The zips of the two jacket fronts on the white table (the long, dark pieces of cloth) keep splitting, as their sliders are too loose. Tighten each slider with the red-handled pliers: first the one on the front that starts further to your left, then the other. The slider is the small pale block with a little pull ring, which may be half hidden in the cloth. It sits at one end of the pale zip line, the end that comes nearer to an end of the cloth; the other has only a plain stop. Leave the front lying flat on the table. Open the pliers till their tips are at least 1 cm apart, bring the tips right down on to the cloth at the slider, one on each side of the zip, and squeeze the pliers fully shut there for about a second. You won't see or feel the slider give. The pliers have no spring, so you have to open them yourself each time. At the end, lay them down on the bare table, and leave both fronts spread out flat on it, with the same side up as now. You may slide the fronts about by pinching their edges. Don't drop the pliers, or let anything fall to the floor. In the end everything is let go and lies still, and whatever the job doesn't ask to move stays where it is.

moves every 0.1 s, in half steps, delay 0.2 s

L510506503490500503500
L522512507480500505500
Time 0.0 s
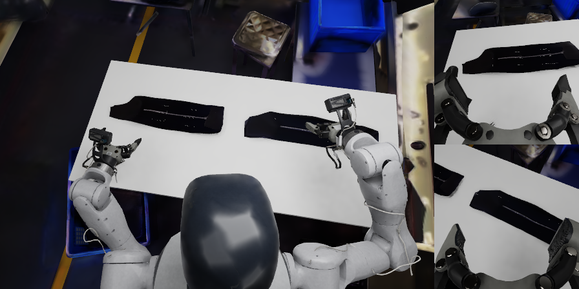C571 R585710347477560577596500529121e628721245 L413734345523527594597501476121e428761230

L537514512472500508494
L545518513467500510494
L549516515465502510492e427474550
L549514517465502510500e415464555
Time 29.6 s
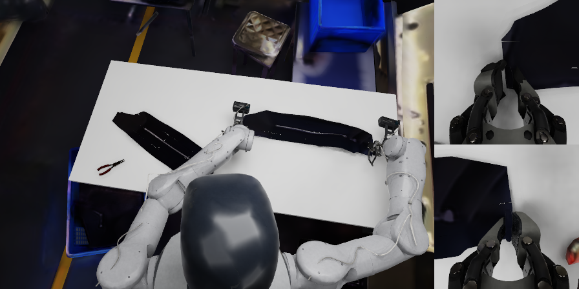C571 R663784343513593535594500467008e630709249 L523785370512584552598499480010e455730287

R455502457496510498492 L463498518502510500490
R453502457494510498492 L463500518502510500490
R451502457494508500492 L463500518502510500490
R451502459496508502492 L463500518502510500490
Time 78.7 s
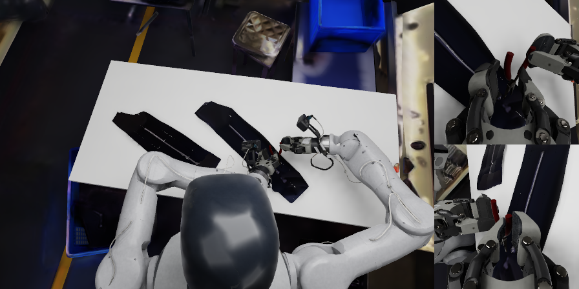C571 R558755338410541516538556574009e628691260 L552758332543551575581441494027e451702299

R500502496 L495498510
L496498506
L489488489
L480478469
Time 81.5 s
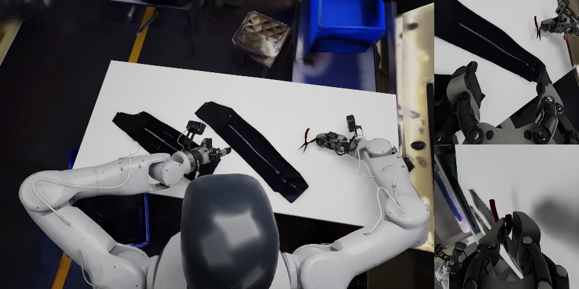C571 R604778356437558551543581461009e627695263 L503740333569552550571441461079e391675277

R500522500
R500516502
R498512504e489494521
R498512504e487492523
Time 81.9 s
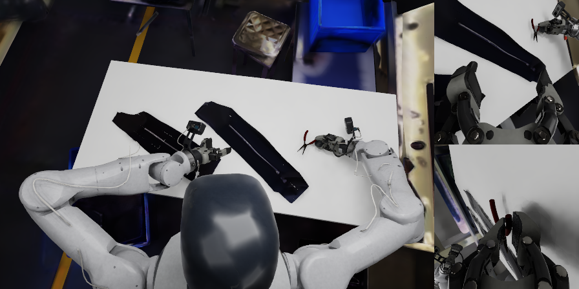C571 R604782356437559551544581460009e625697265 L503740332570552550571442461079e391675277

R500514500
R500510502
R500510500
R500506502
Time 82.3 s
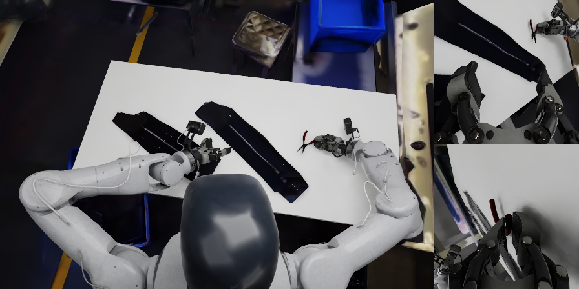C571 R604784356437559551543581460009e624696268 L503740332570552550571442461079e391675277

R498502502
hold
hold
hold
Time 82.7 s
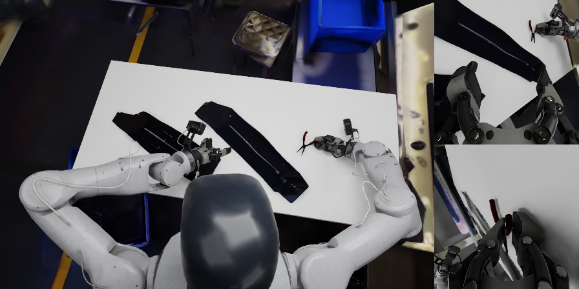C571 R604785356437559551544581460009e624697268 L503740332570552550571442461079e391675277

hold
R496498504502500500514
R496496504502500500508
R494494504500500500511
R496496502498500500505
R506492496500500500505
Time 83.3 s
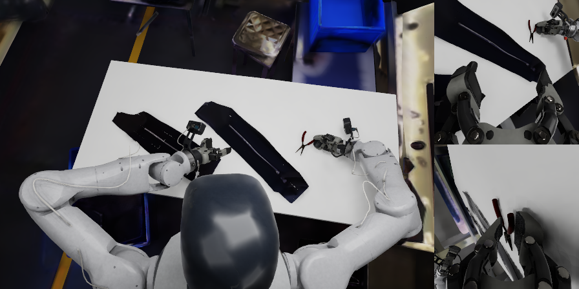C571 R604784357437558551543581461017e624696268 L503740332570552550571442461079e391675277

R513488489e502484498
R525474480500500500509e509474485
R529462476498500498508
R525442482500500500525
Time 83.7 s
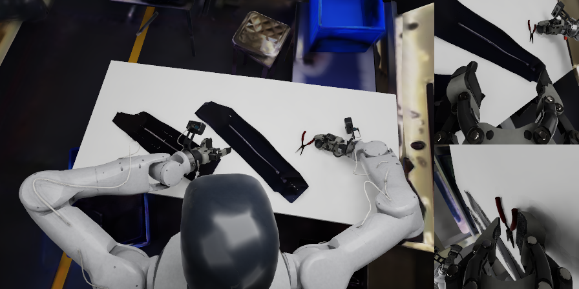C571 R605781355437559551544581461024e625694266 L503740332570552550571442461079e391675277

R519432489500502500521
R514424493502502500534
R512422493502502502523
R512436495502500502524
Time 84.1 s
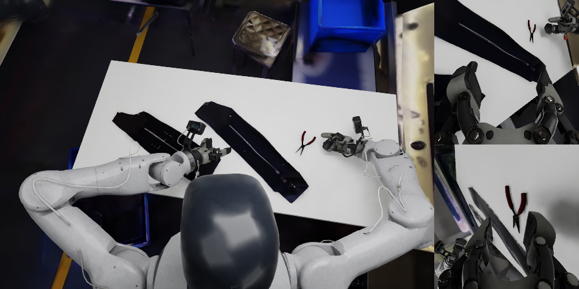C571 R609770352438560550545580460055e628688260 L503740332570552550571442461079e391675277

R510452497502500502513
R506478496502502502508
R502494496
R502504496
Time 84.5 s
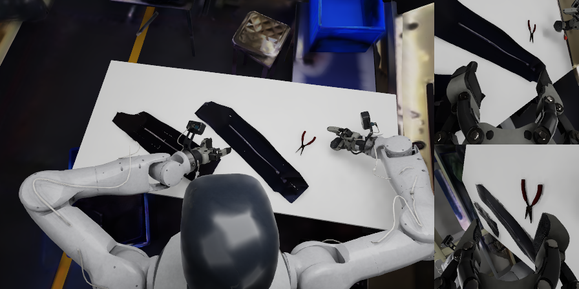C571 R610759352437559551544581461079e630686254 L503740332570552550571442461079e391675277

R502502498
R502504498
R502504498
R502504498
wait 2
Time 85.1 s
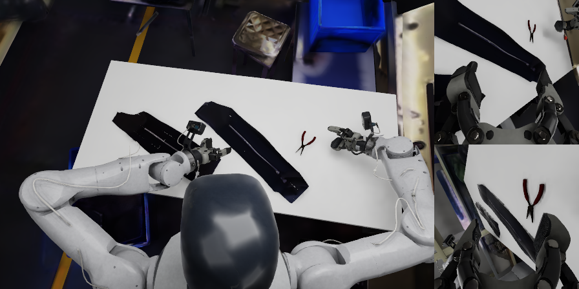C571 R610760351437558551543581461079e630686253 L503740332570552550571442461079e391675277

hold
hold
hold
hold
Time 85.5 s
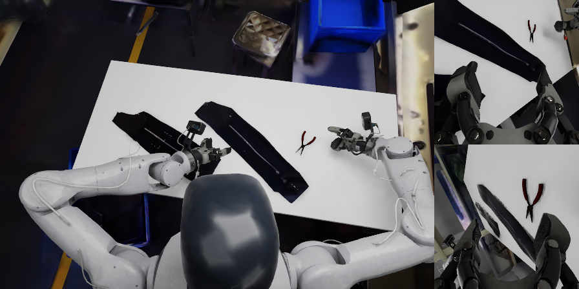C571 R610760351437558551543581461079e630686253 L503740332570552550571442461079e391675277

hold
hold
hold
hold
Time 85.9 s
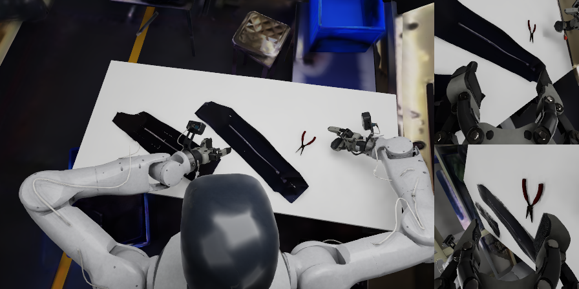C571 R610760351437558551543581461079e630686253 L503740332570552550571442461079e391675277

hold
hold
hold
hold
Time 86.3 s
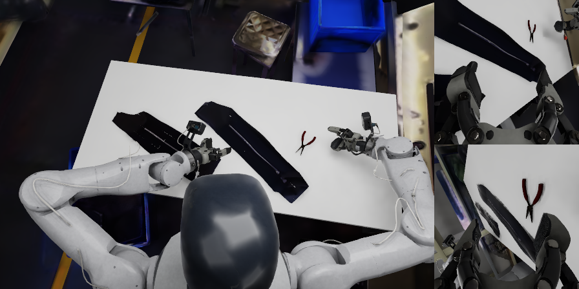C571 R610760351437558551543581461079e630686253 L503740332570552550571442461079e391675277

done
